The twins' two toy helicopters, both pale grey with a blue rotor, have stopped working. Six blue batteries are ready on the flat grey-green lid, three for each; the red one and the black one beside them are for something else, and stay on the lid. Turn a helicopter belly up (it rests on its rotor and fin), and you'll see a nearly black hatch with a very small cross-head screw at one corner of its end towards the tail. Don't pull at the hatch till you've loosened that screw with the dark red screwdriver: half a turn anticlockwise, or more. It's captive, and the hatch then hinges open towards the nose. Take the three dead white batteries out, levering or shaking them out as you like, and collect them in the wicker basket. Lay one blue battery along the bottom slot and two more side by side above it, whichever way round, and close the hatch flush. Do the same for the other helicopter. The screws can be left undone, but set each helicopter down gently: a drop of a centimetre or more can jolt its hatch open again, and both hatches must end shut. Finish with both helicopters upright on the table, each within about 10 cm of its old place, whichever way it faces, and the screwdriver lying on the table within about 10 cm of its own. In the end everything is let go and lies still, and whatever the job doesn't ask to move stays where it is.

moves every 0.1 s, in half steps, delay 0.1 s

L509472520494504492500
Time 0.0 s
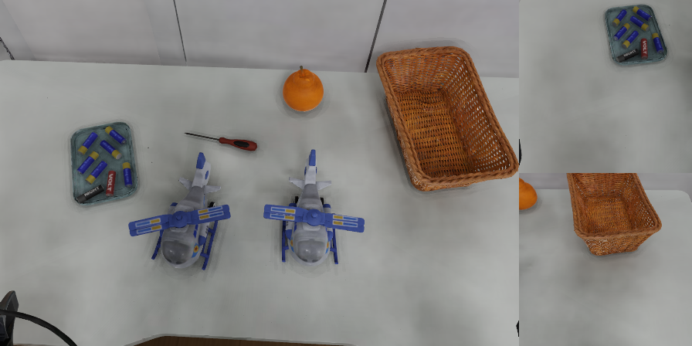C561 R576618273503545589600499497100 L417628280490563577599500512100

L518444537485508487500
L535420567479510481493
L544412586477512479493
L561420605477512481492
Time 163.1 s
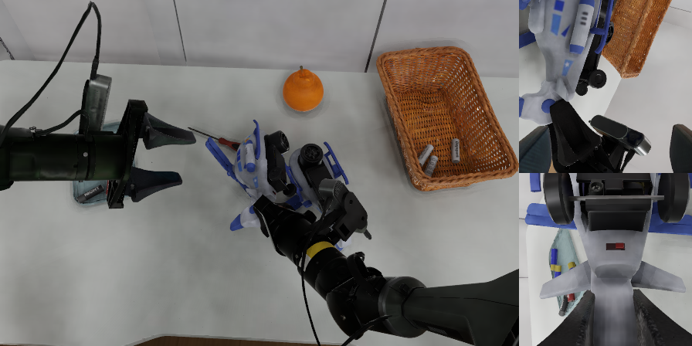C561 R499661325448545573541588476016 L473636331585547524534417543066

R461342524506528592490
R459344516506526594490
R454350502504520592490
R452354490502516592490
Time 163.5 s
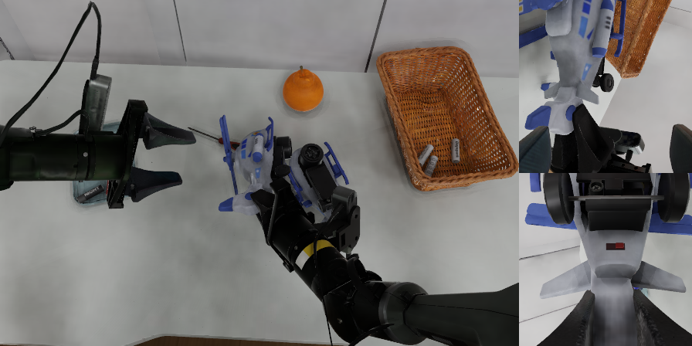C561 R496654325448536577503592460016 L473636331585547524534417543066

R453364482506510580490
R457376476507504568490
R467388487514502549490
R476394499520502537490
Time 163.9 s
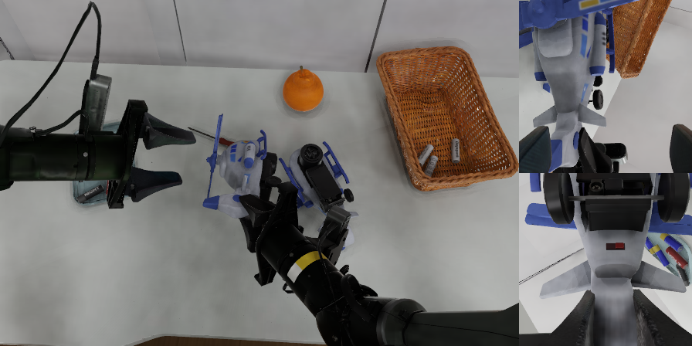C561 R492650320444530577478584451016 L473636331585547524534417543066

R480392511525502531490
R483390515527502529490
R483392515527502527490
R483392515527500527490
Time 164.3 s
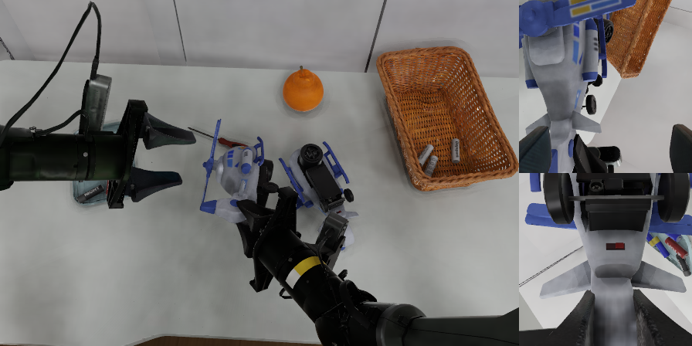C561 R491648320444529577475584451016 L473636331585547524534417543066

R485404515525500523490
R488426511521502517490
R490454506515500511490
R494478502508500506490
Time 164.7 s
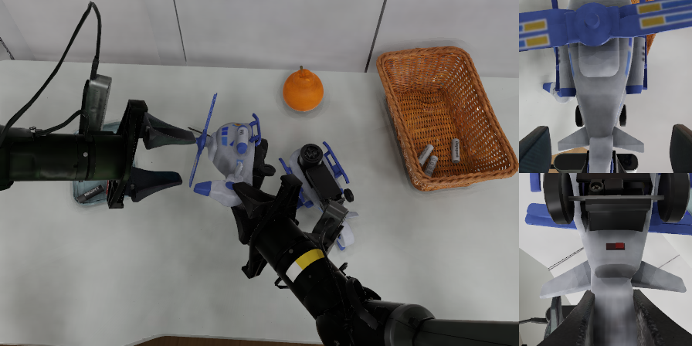C561 R490637321442515580466585459016 L473636331585547524534417543066

R498494502
hold
hold
hold
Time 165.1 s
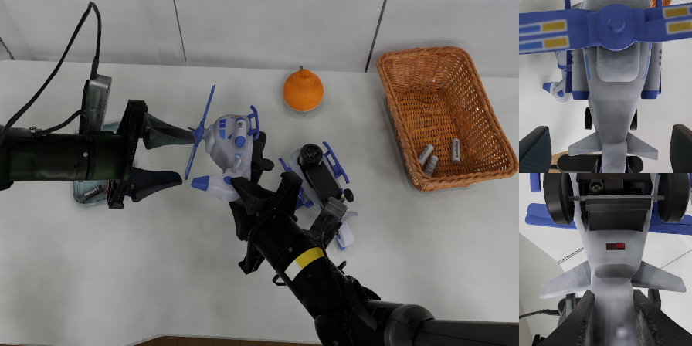C561 R490636322442514580466585461016 L473636331585547524534417543066

L520510507500502500500
L541518512500504498500
L561526519
L571528527504502498500
L559522527506500500500
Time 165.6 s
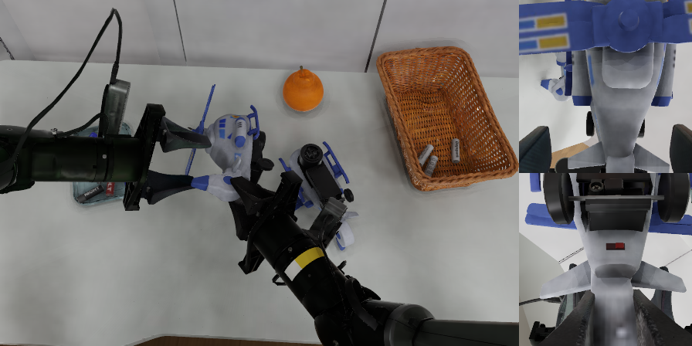C561 R490636322442514580465585461016 L481640332586546520534417544066

L545516524506500500500
L533510521
L529508519
L519504513
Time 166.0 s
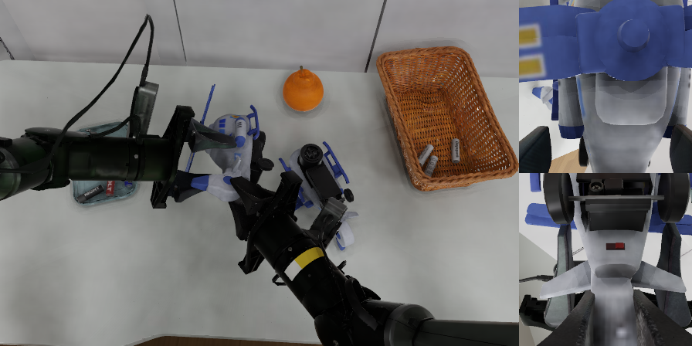C561 R489636322442514580465585461016 L487644334587546520534416543066

L511500512
L504498510
L502498508
L502496508504498502460
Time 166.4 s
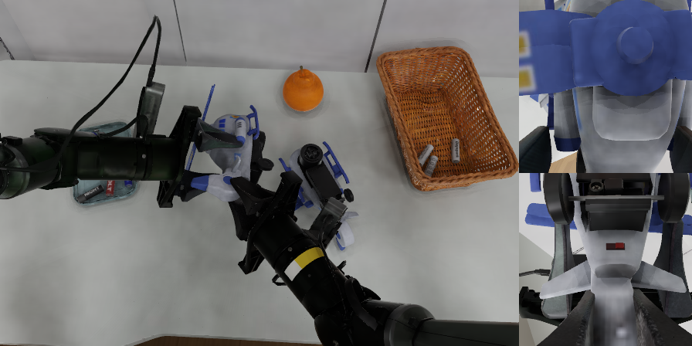C561 R489636322442514580465585461016 L488644334587546521534416543066

L502496508504498502460
L500500504502500502460
L500500504502500502460
L500500504502500502460
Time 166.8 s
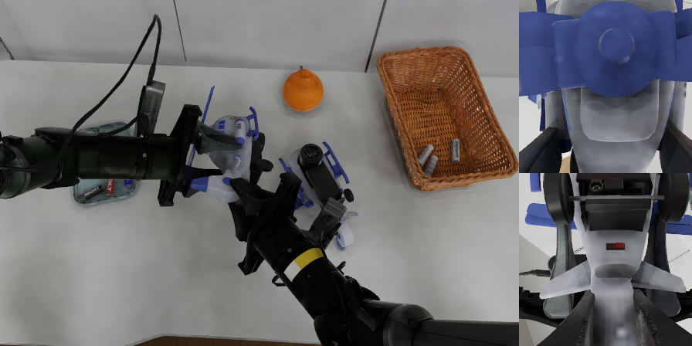C561 R489636322442514580466585460016 L489644335587545521533416543054

hold
hold
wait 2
R500500498500500500530
R500500498500498500530
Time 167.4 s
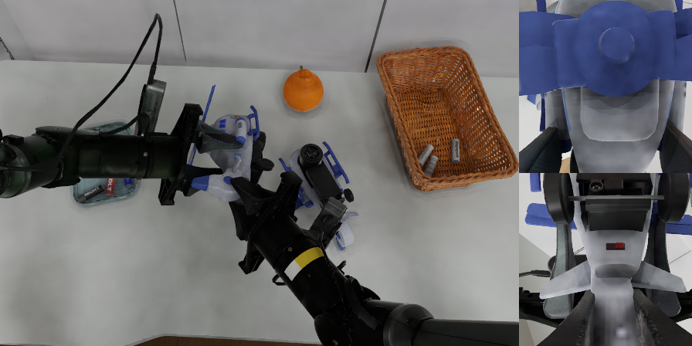C561 R489636322442513581465585461022 L489644335586546522534416542054

R500500498500498498524
R504512496496500496505 L504490496
R504518496494500496500 L506486494500502494490
R504518498494500496500 L506486494500502494490
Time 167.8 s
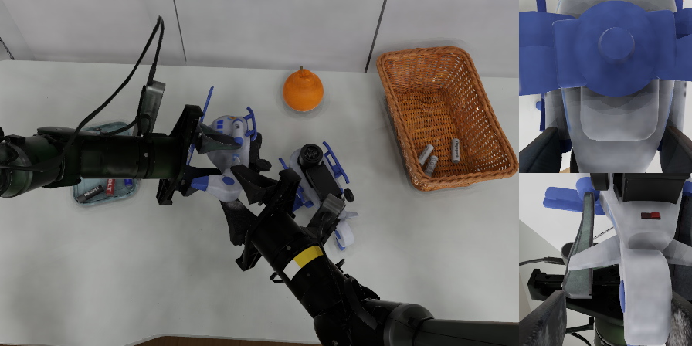C561 R489634322441510580465586463046 L488646336585548523536417543054

R506516498494500496500 L506488494
R504514498494500496500 L504488496
R504512498 L502492498
R504508500 L502494500
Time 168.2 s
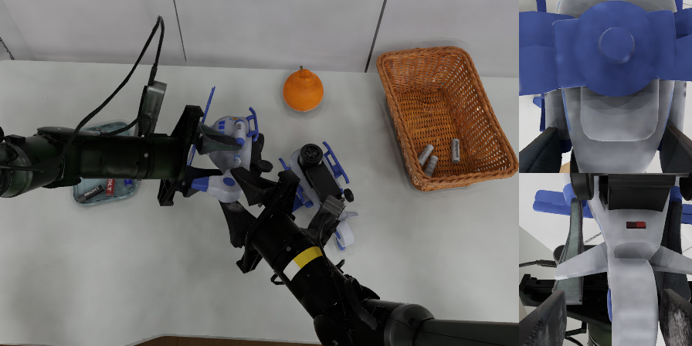C561 R489635321441513580466586461046 L489645335586547521535416542054

R502504500 L500496500
R521498477
R538492452
R555486426
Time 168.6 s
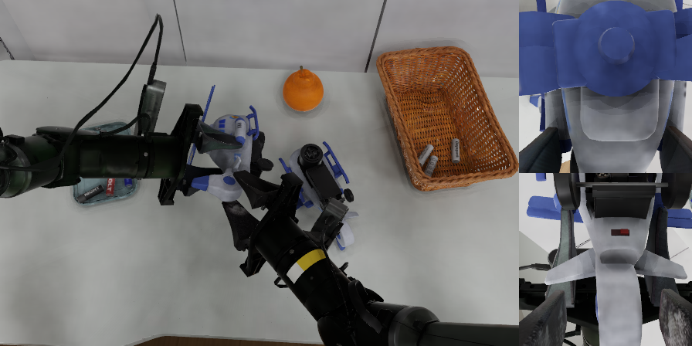C561 R492636318441515579467585459046 L489644335586546522534416542054

R562480413
R557478427 L496508494507508516490
R548482446504504502500 L494514490513514531490
R527486473504504502500 L487522487520520549490
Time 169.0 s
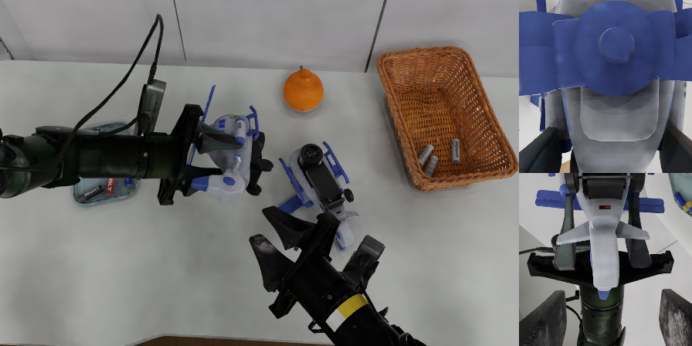C561 R501634305441515579467585459046 L488644334585549520539417539054

R514488489504504502500 L481530489527522561490
R504490500 L476534491529522565490
R502490502 L472538495531522567490
R502492502 L470540497535520567490
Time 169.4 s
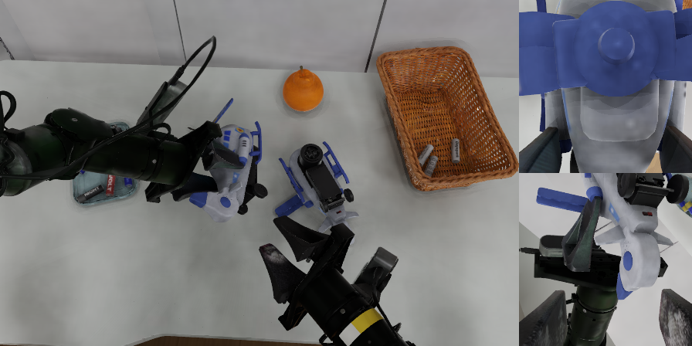C561 R502633303442515580466585459046 L486649330568572515569430519054

R500492502 L470540499537520564490
R500492502 L468542501539520562490
R500496500 L468544505541520558490
L464550506538520554490
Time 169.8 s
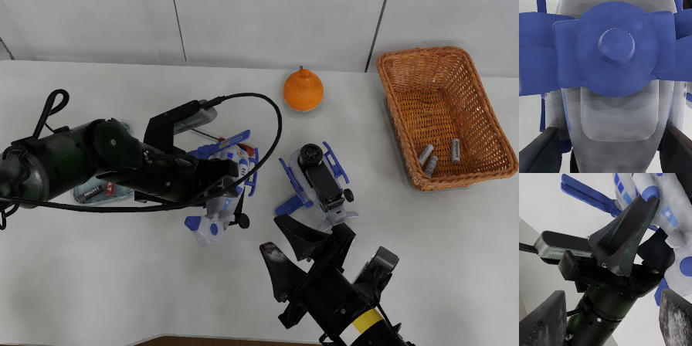C561 R502632304442514580466585461046 L481656325543589517590457496054

L462554506538522550490
L456556508536526546490
L454560512534528545490
L461554516528526535490
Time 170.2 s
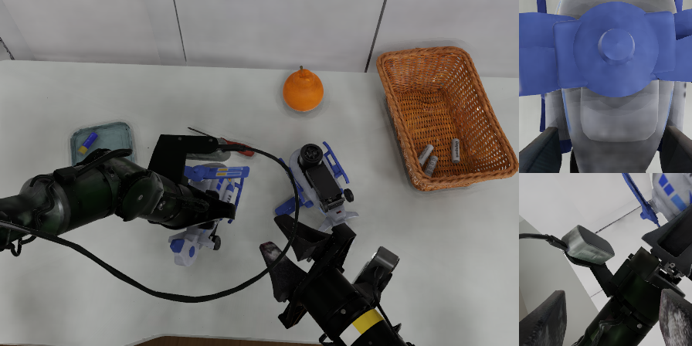C561 R502632304442513580466585461046 L472666322518595526597487478054

L469546517523524527490
L489526519517516511490
L507512516512510501490
L519502515508506496490
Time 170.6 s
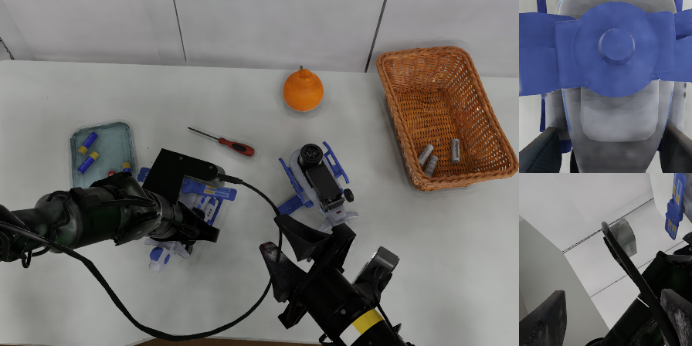C561 R502632304442513580466585461046 L465671323507595531595503469054

L521500513506504494490
L521500511506506494490
L521500513508506494490
L519498511506504494490
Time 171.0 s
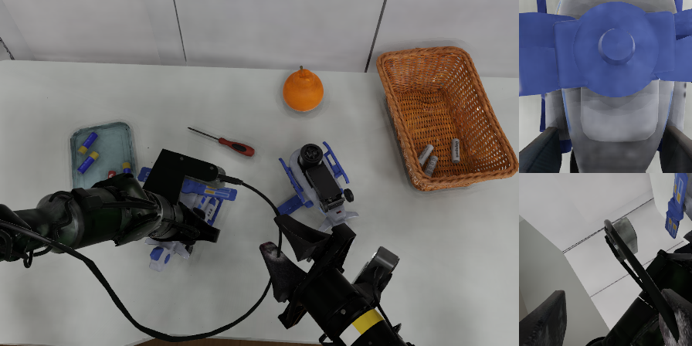C561 R502632304442513580466585461046 L466672323508595532595502469054

L512498507504502496490
L506500504
hold
hold
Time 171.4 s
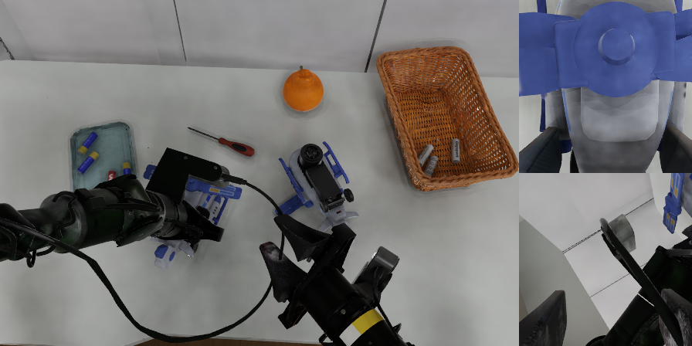C561 R502632304442513580466585461046 L468672324510594533595501468054

hold
hold
R508510508509498484500 L500516500
R517522515517498467500 L498536496500498500490
R525534521524496449500 L498538494
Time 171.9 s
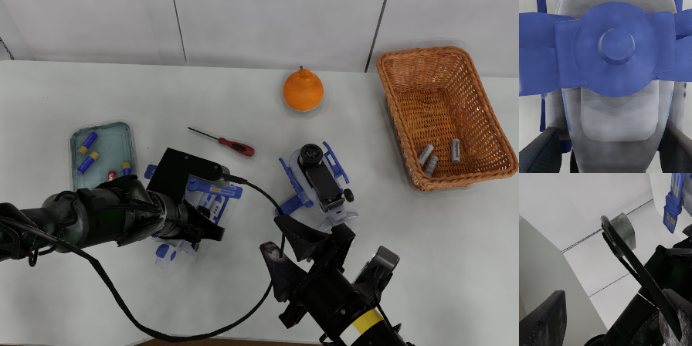C561 R503633304442514581470588464046 L468673325510594534595501468054

R531544525527494439500 L496534492
R535550526529492433500 L494524492
R535552524529492429500 L494518494
R537552522527490429500 L494518492
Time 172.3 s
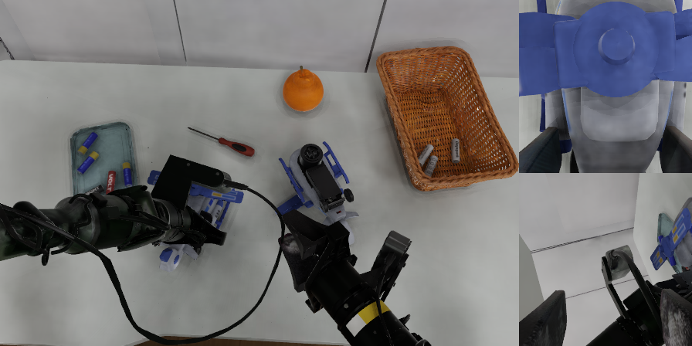C561 R508639308446520582503597478046 L469677325511593534595501468054

R537550520527488429500 L494518492
R541552520525488429500 L492514492
R541554516523486427500 L492510492
R541552516521484429500 L492508490496498502514
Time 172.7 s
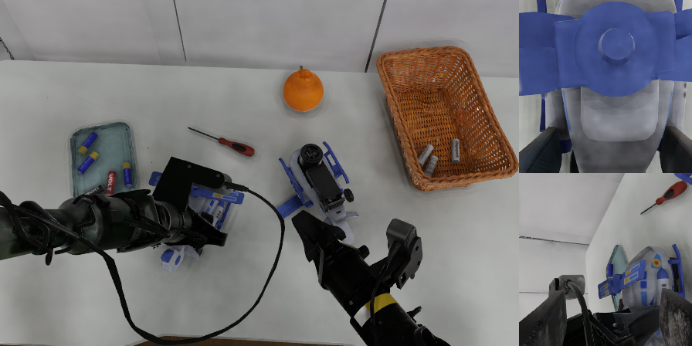C561 R514647311450529582541591493046 L469678325511593535595501468054

R543552514521484429500 L492508490496498502514
R543552512519482427500 L490510490496498504512
R544554508517480427500 L490510490
R546552506515478427500 L490508490
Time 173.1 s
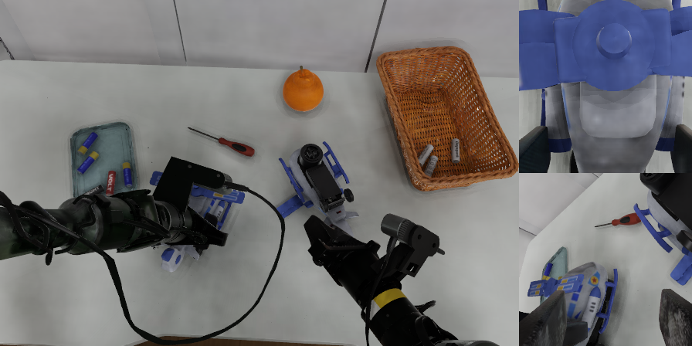C561 R521655314456537582572569508046 L469678325511593535595500468067

R546556504513478427500 L490508492
R546556500511476427500 L485478483
R548556498509474428500 L483446473
R548554494507474432500 L482412465
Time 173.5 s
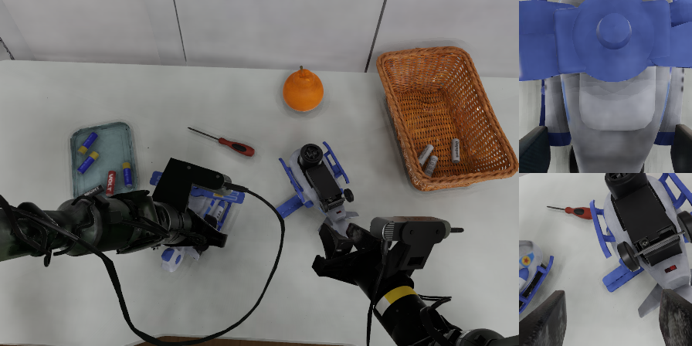C561 R529662315462547580591536522046 L468676323510593534595501469067

R546556492505474434500 L486394461
R538548490502476446500 L526396497500486492495
R532538491500480456500 L568400537499468484495
R520526493499488474500 L607402563499454474490
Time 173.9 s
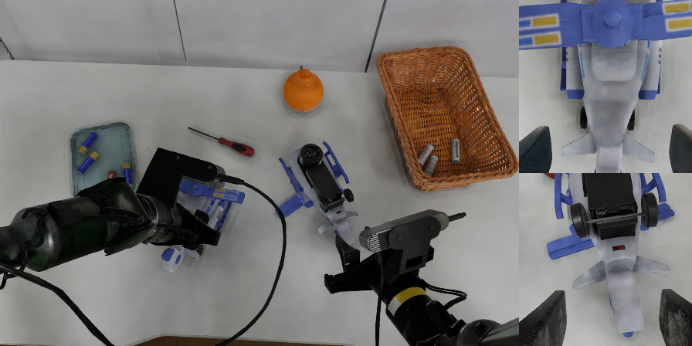C561 R535669314468555577593506535046 L471660322510593534597499475063

R512520493497494484500 L621406569495446472492
R508516494496498492500 L625412555491444470489
R506512494 L622416545489442470492
R506512494 L619420529489444468489
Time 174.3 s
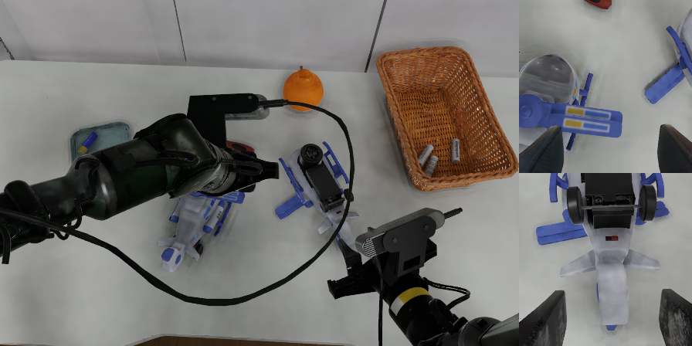C561 R536670314468556577592500538046 L492645333514592537599483504049

R506512494 L617422519487444469493
R506512494 L594436506487452473493
R506510496 L574450499487462477500
R504506498 L540472496491476486500
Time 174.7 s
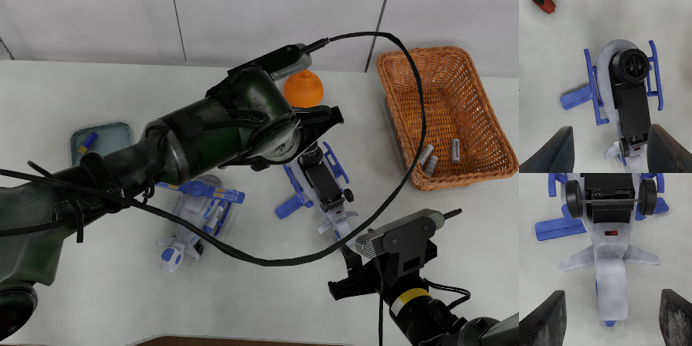C561 R536671313469557576592499538046 L510635335519591536590469531039

L516486497496488494500
L502494498
L500494500
L500494500
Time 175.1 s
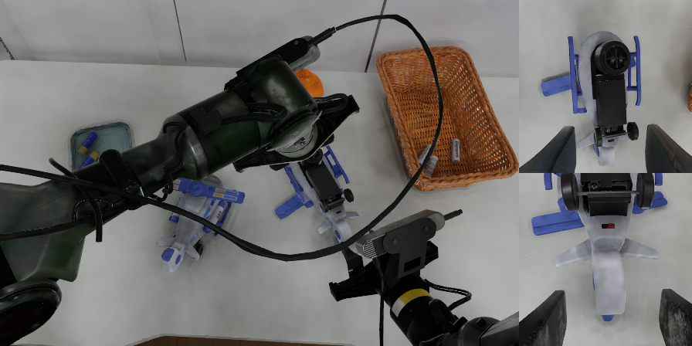C561 R537671313470558576593499538046 L512634335519592535588468536039

L500494500
L500494500
L500496500
hold
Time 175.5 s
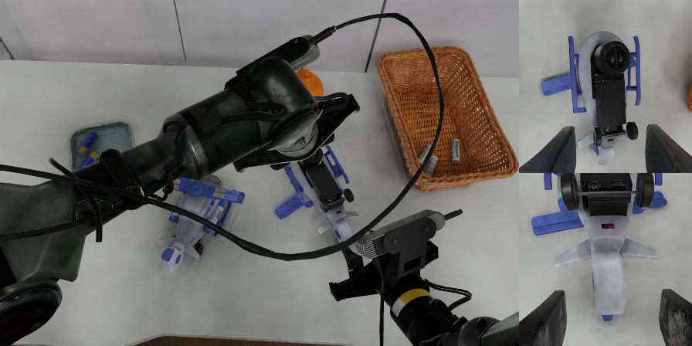C561 R537671313469558576593499538046 L512633335519592535587467536039

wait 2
R493514516500496502500
R486530535500494502500
R478530545502492502500
R472520547506492504500
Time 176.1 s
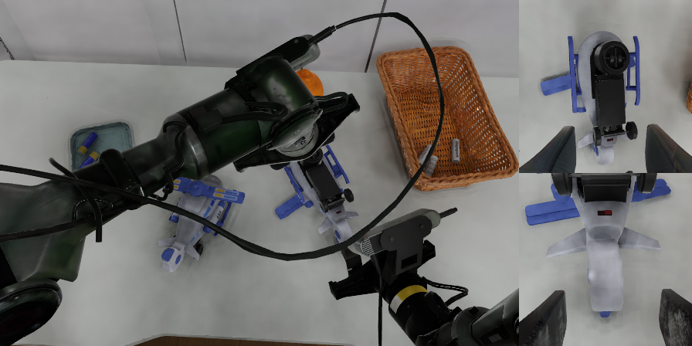C561 R536677316468561573592500540046 L512633335519592535587467536039

R476512541506496504500
R482508535506498502500
R487500527506500502500
R491494518506500502500
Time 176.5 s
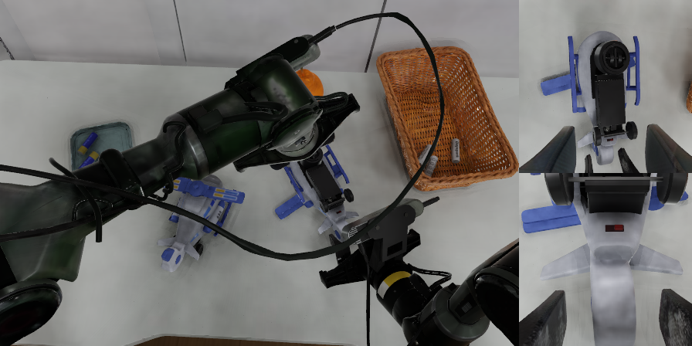C561 R534680320467560573591500541046 L512633335519592535587467536039

R495492512506500502500
R494492510506500502500
R494492510506500502500
R494490510506500502500
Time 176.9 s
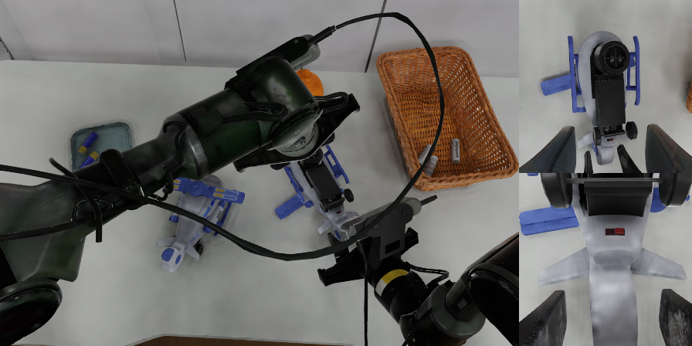C561 R533680321467560573591500541046 L512633335519592535587467536039

R496490508506500502460
R498494504504500502460
R498496502502500500470
R500498500500500500485
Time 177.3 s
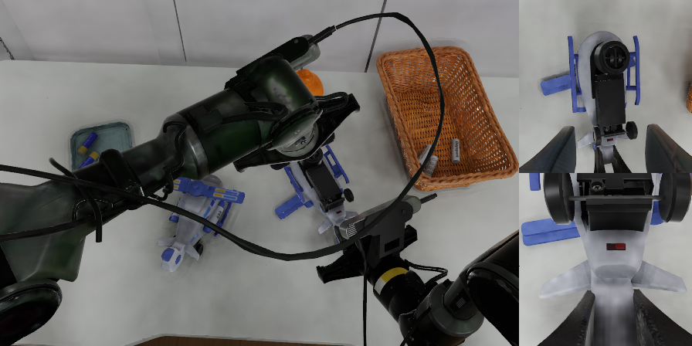C561 R533679322466558574591500541016 L512633335519592535587467536039

R500500500500500500485
R500500500500498500485
hold
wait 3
R490484496504500498490 L506534490492500502500
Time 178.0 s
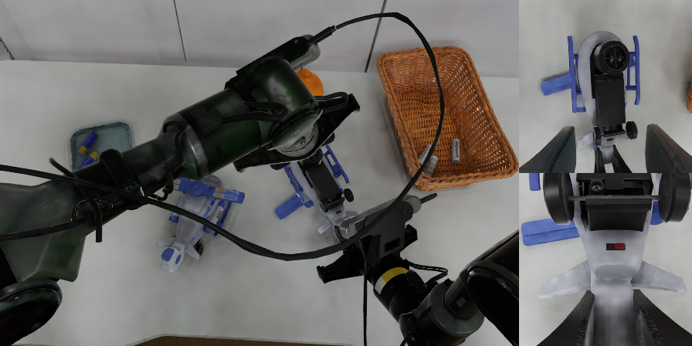C561 R533679322466558574591500542016 L512633335519592535587467536039

R480468495508500496490 L509566480482500505500
R459460484515498487490 L510606466472500509500
R445454476525498481490 L512634455464500510500
R447458472529500481490 L510616460468500509500
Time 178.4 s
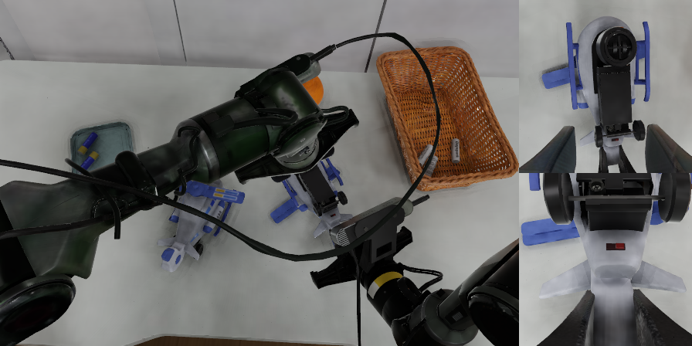C561 R528677318469558575589491544016 L513645330515596525588476540039

R459460472527502485490 L509588468474498505500
R475464487522504493490 L505556484486500503500
R490472500516504499490 L504538492494500500500
R496478508510504504490 L504526500
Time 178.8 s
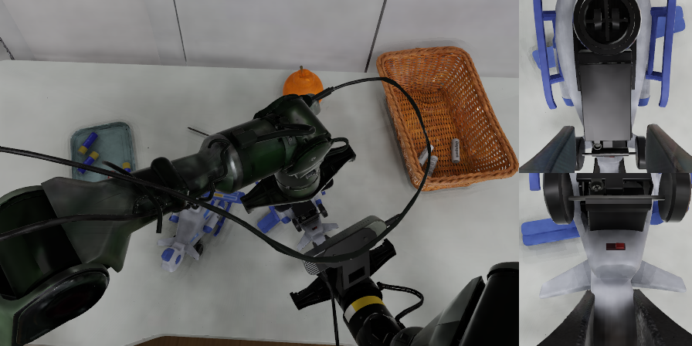C561 R524675314473554580588479544016 L513656326512598515589483543039

R494480508508502506490 L504518500
R494482506508502506490 L504512500
R494482506508502506490 L502510500
R494484506506502506490 L502510500
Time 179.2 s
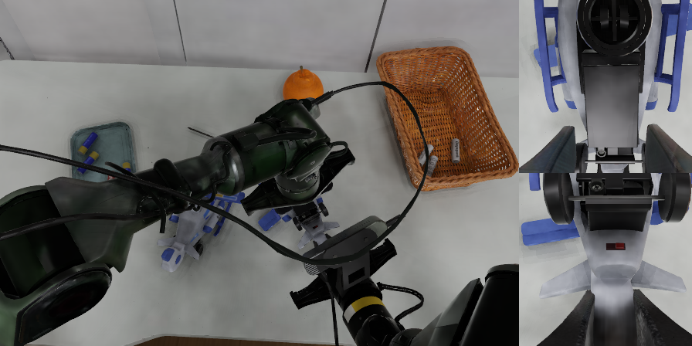C561 R524674314473552581588479543016 L513657326512598515589483543039

R496490504 L502510500
R496494502 L502508500
L502506500
hold
